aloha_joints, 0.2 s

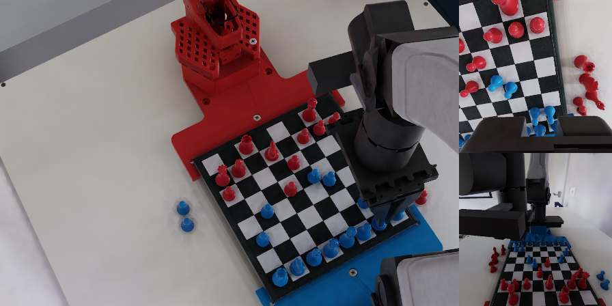R joints -22 77 31 -45 0 -11, 113 -56 45, -2 1 -100, -21 -98 0, 5. Camera -13 210 785, 34 -20 -92, -50 -87 0
[-0.392, 1.346, 0.540, -0.785, 0.000, -0.186, 0.07]

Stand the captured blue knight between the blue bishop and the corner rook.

[-0.392, 1.346, 0.540, -0.785, 0.000, -0.188, 0.24]
